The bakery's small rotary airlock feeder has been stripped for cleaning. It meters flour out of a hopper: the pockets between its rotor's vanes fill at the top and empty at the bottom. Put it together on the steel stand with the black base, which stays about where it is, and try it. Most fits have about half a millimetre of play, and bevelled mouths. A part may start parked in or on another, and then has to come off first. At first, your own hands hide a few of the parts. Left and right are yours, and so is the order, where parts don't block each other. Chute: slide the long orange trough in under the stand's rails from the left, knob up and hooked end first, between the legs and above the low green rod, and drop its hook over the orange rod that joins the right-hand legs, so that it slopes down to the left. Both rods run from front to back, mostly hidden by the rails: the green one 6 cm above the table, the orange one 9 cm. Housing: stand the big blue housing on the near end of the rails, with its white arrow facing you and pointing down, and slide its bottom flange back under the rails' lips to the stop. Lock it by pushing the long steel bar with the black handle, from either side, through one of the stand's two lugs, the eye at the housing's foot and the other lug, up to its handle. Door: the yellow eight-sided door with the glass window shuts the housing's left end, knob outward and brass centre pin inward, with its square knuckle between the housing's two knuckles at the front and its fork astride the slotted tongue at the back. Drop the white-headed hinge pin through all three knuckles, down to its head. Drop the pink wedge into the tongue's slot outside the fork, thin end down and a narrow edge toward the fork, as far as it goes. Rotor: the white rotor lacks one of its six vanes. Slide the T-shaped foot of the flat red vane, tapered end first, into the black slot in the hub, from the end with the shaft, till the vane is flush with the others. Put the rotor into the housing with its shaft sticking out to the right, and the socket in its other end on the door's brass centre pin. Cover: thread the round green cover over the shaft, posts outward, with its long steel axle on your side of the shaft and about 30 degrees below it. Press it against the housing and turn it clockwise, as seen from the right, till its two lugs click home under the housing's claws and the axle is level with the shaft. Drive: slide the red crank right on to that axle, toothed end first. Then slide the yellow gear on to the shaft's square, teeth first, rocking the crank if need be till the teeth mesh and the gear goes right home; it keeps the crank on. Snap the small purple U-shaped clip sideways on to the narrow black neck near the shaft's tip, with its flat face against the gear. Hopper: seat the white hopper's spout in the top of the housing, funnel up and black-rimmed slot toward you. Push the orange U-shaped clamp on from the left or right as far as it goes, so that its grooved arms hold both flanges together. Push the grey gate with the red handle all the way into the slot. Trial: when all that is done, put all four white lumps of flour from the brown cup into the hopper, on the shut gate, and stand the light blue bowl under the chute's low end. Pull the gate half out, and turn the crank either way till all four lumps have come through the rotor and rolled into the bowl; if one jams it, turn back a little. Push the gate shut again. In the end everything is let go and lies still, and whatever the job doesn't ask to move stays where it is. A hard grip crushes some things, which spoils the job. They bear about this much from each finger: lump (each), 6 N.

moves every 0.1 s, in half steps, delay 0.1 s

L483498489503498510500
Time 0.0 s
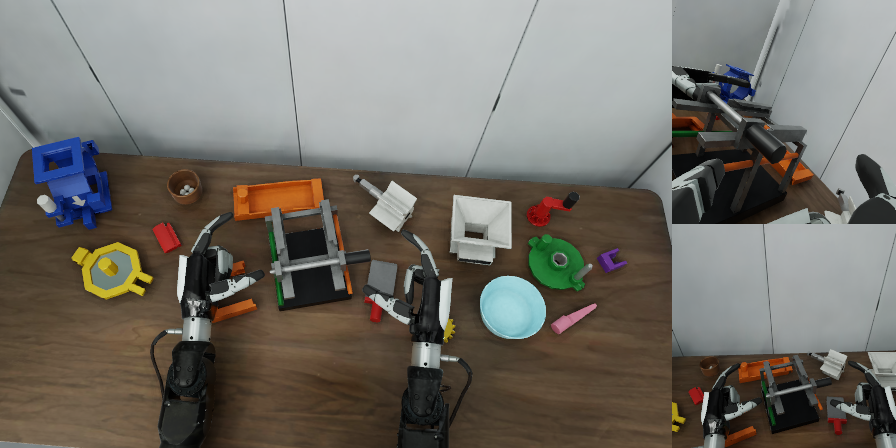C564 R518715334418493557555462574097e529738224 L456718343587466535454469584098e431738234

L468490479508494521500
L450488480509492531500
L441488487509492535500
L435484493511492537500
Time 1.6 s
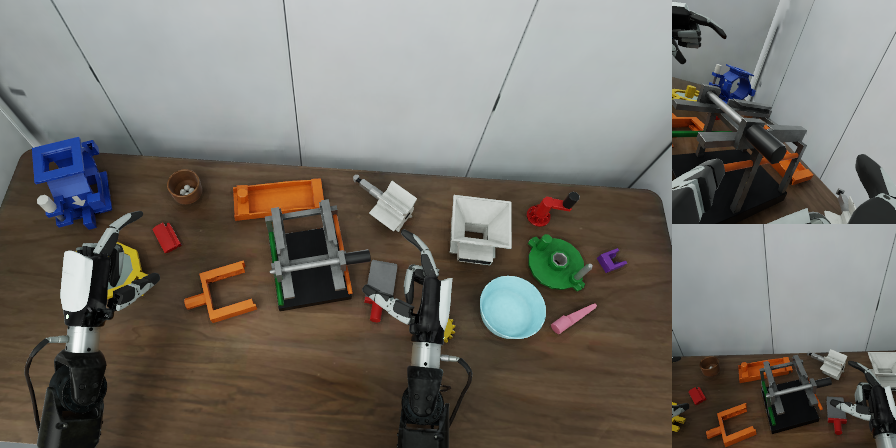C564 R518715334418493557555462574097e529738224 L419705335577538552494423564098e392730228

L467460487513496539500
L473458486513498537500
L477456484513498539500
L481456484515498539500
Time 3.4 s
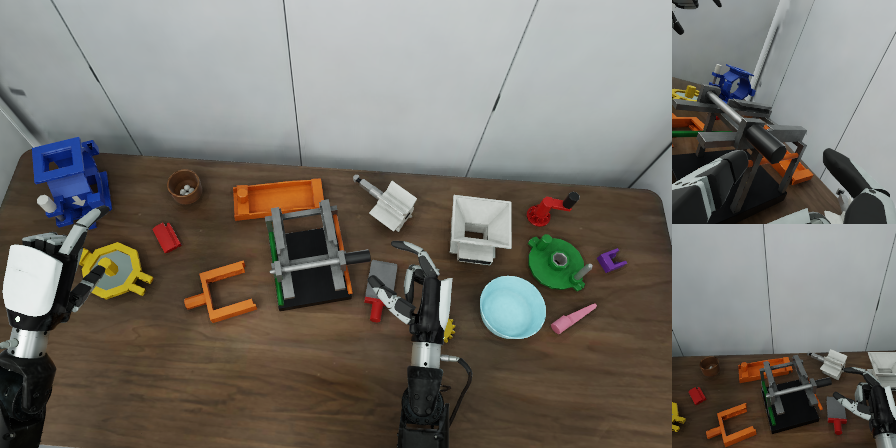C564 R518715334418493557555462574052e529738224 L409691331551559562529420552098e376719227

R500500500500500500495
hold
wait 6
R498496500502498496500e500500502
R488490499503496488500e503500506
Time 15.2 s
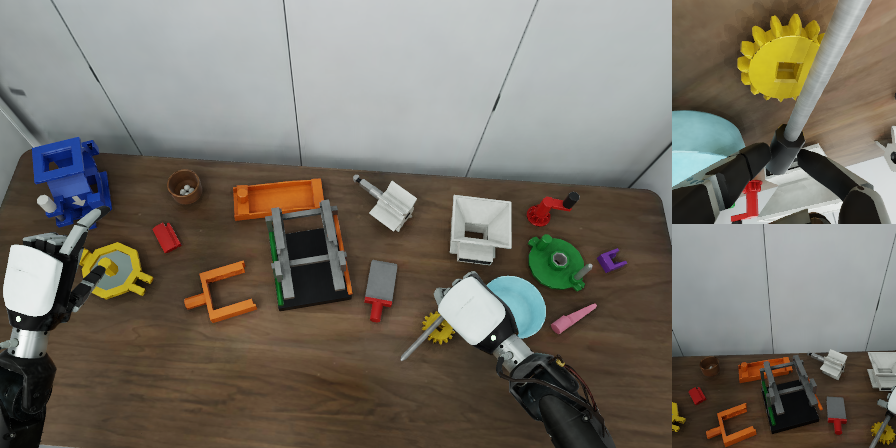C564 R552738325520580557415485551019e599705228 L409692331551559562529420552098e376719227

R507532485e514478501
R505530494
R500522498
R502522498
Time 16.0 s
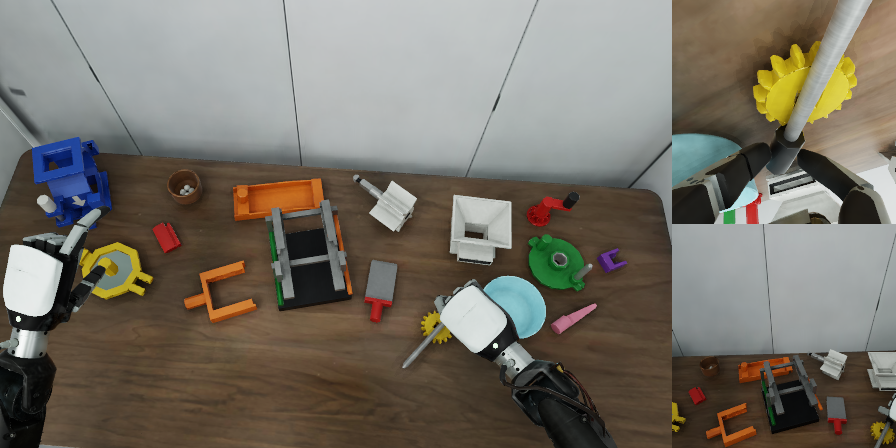C564 R553743324517580558415482549019e600703228 L409692331551559562529420552098e376719227

R501530490494498497490
R501528490494500497490
R503526488494500497490
R503526488494500497490
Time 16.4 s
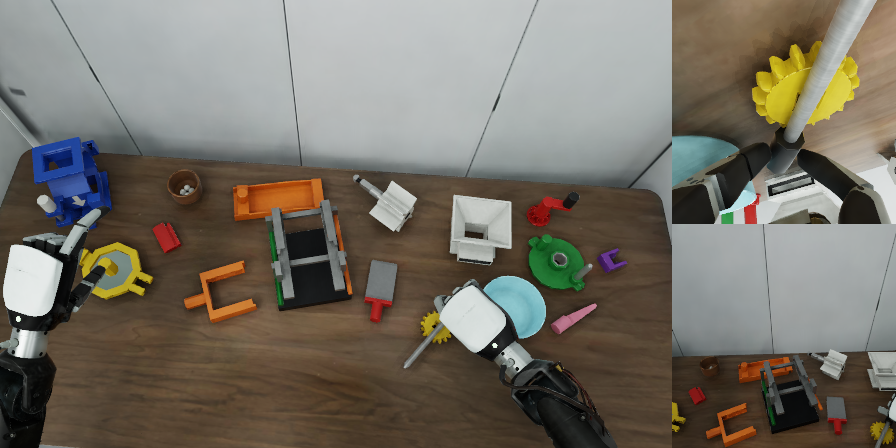C564 R553744324517579559415482549019e601702229 L409692331551559562529420552098e376719227

R503526488494500497490
R503526488494500497490
R503524488494500497490
R503522488494500497490
R501522488494500497490
R503522488494500497490
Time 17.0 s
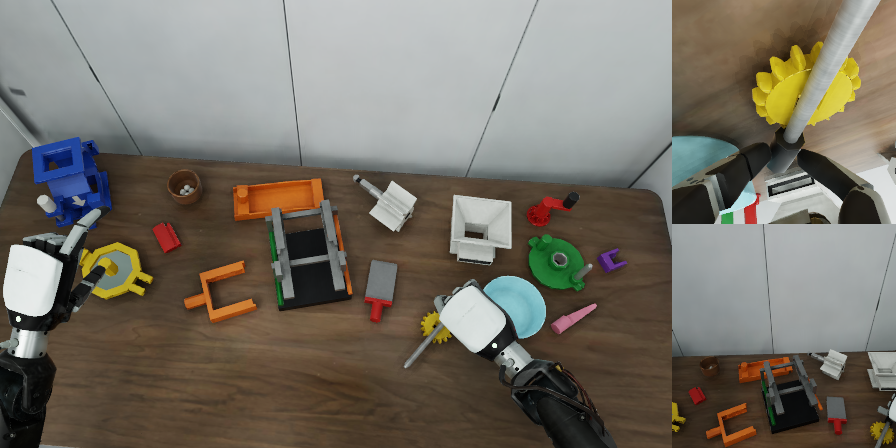C564 R553744324517579559414482549019e601703229 L409692331551559562529420552098e376719227

R503520490494500499490
R501520490494500499490
R501518488494500499490
R501518488494500499490
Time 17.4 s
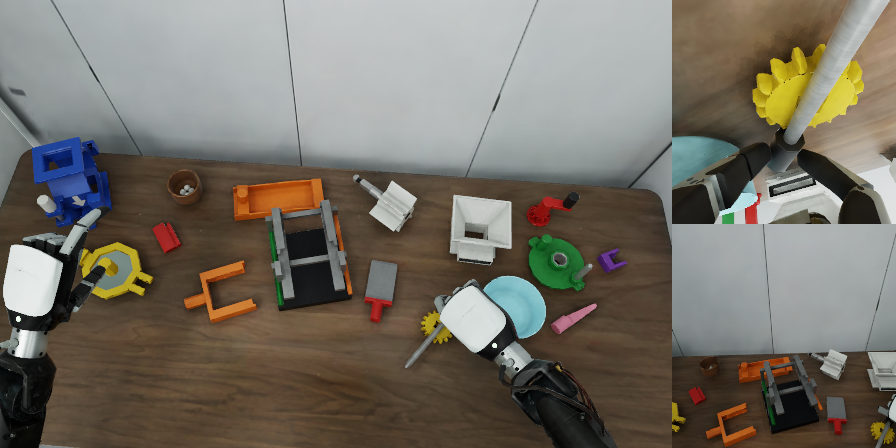C564 R553744324518579559414483549019e601703229 L409692331551559562529420552098e376719227

R499518488494498499490
R499518488494498499490
R499518488494500499490
R499516488494500499490
R499518488494498499490
R499518488494498499490
R499516488
R499516488
R499516488494498499530
R499516488494498499530
R499516488494498499517
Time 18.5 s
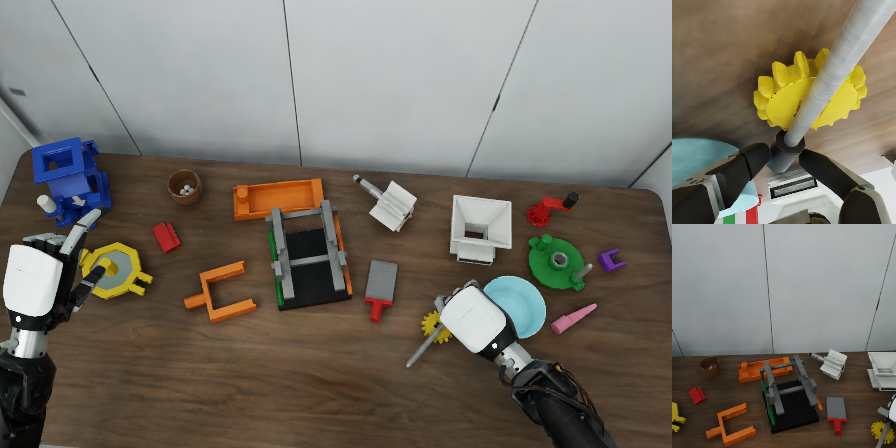C564 R553747323518581556414485549027e600703229 L409692331551559562529420552098e376719227

R499486508504502502506
R499482512506502501500
R499486510
R499488508
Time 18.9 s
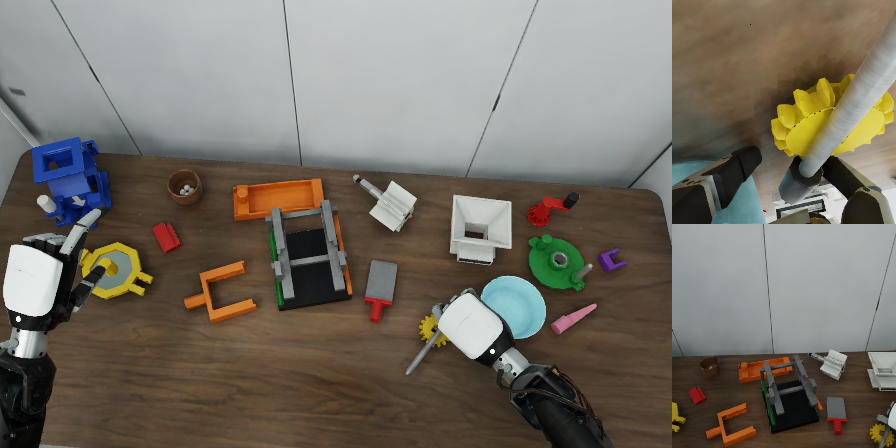C564 R554749321519582554414487549036e601703228 L409692331551559562529420552098e376719227

R494470499
R489452489
R487442483
R491444483
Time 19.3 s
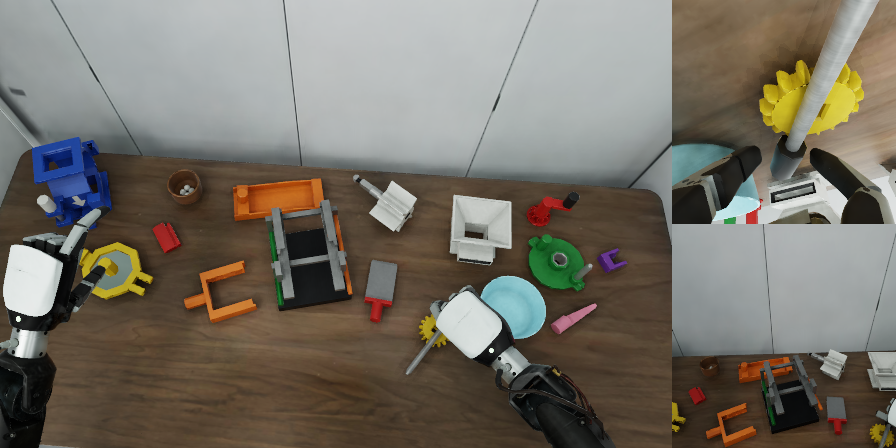C564 R552743320519581556414486549036e602701228 L409692331551559562529420552098e376719227

R493466489
R498486496
R502498498
R504500498
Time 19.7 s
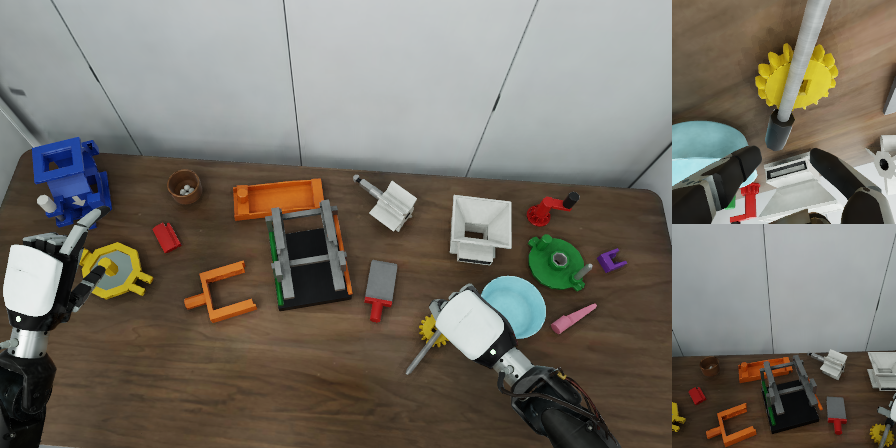C564 R550737319518580557414485548036e603699227 L409692331551559562529420552098e376719227

R504502500
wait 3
L516516519492502501460
L531532539486506503460
L532532543486508503468
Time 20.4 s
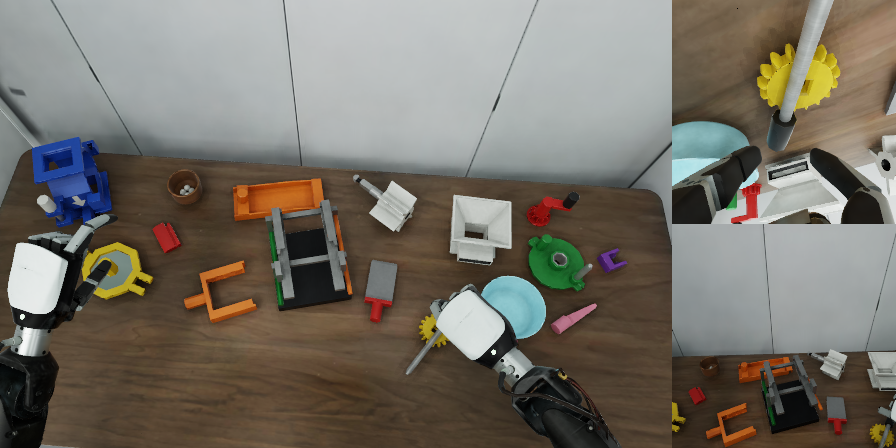C564 R551737319518580556414486549036e603698227 L411694333552562559531422554066e376719229

L528528550488506505484
L529528558487504507495
L533530563487504507500
L535528563487506507500
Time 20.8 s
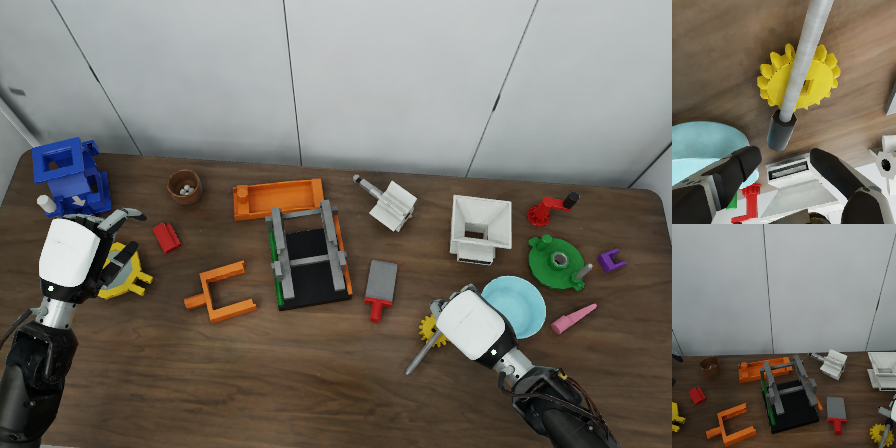C564 R551737319518580556414486549036e603698227 L417701342552569550536429560040e377719239

L537528563485506509500
L537528561485506511500
L539528559483504511500
L539532559481504514500
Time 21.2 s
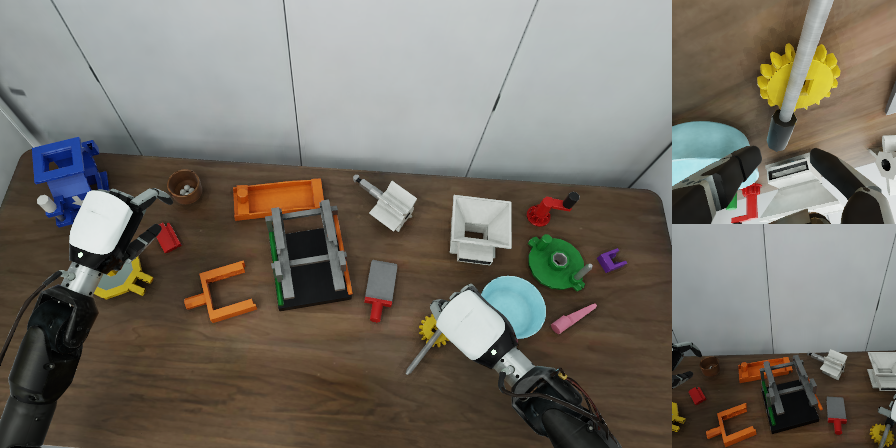C564 R551737319518581556414486549036e603698227 L424708353548578540544439566040e379717252

L539528557483506513500
L537530557481504516500
L537534555477504518500
L532524543483504513500
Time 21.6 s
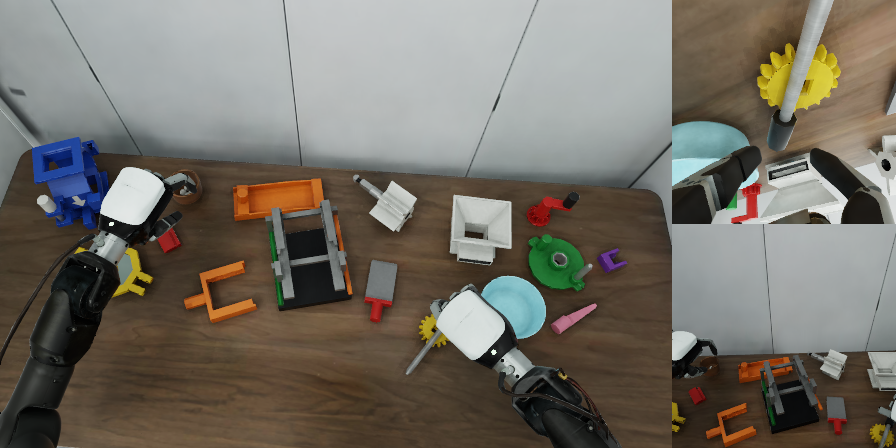C564 R551737319518581556414486549036e603698227 L431715363540588526552455573040e383714266

L530524544481502514500
L530538548475500518500
L525526536483500513500
L529520536485500511500
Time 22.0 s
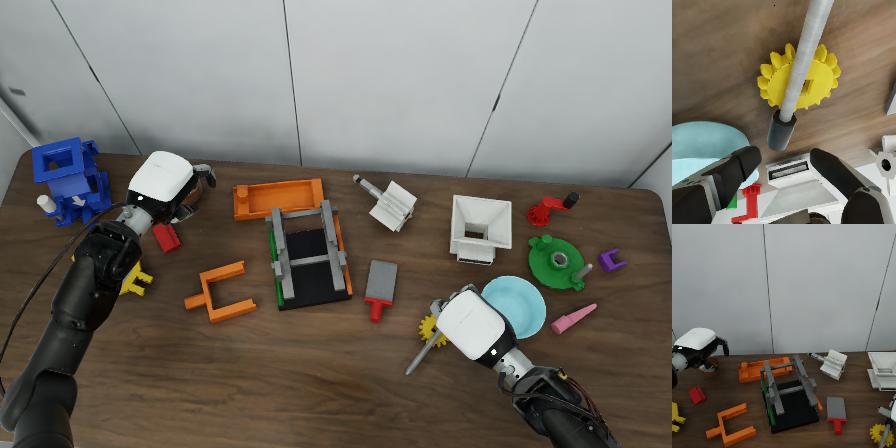C564 R551737319518581556414486549036e603698227 L436723370531594512557472577040e389709277

L527528538481498514500
L525528536481498514500
L530518528487500509500
L526512524489500509500
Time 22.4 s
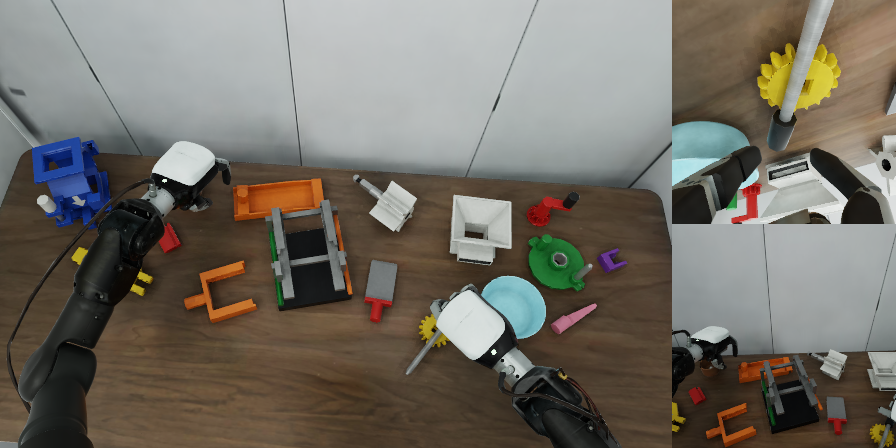C564 R551737319518581556414486549036e603698227 L441728376523597500558486580040e396705286

L524512520491500507500
L519508516495498506500
L515506513494498504500
L515508511494500504500
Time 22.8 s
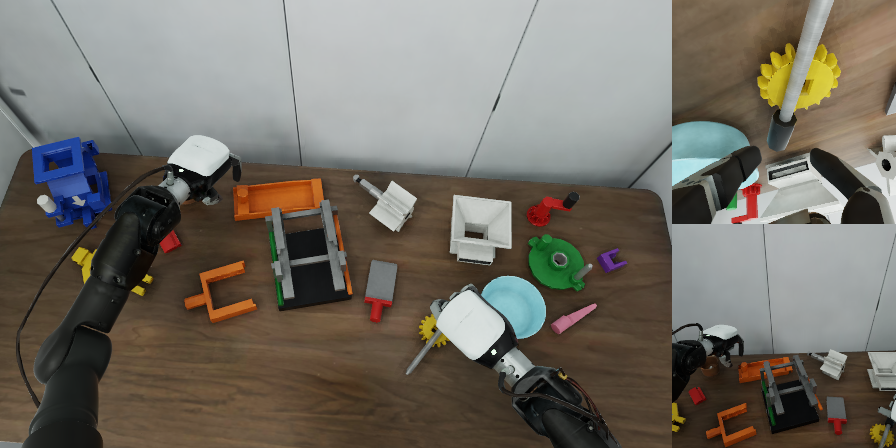C564 R551737319518581556414486549036e603698227 L445731379519598495559493581040e401702291

L513508511494500504500
L511506509496500504500
L513506509496500504500
L510504505
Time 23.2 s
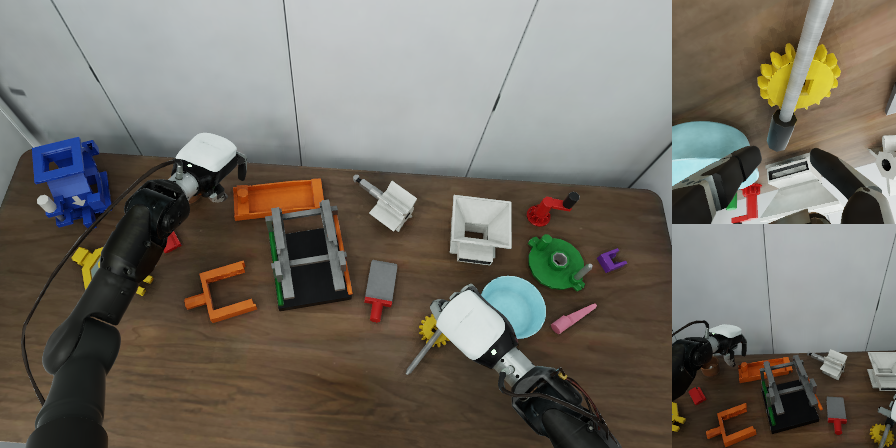C564 R551737319518581556414486549036e603698227 L446732381516598492558497581040e404700294

L506502503
hold
hold
hold
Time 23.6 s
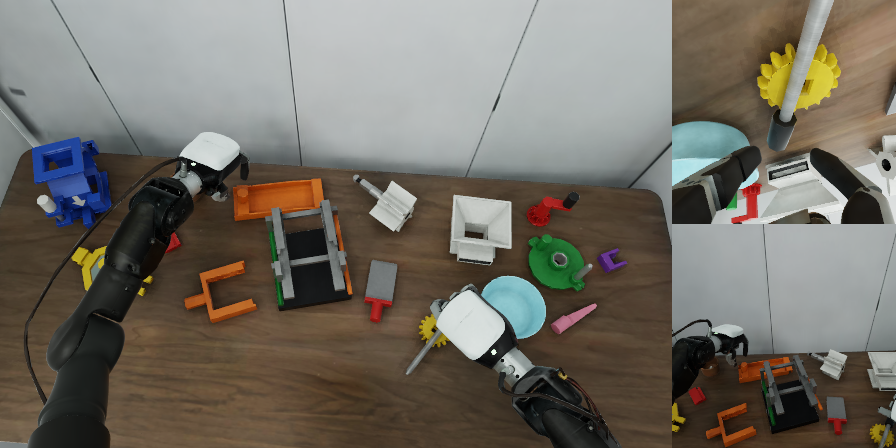C564 R551737319518581556414486549036e603698227 L447733382516598491558498581040e405700294

hold
L504514500
L508530499500498500500
L510538497
L507542493
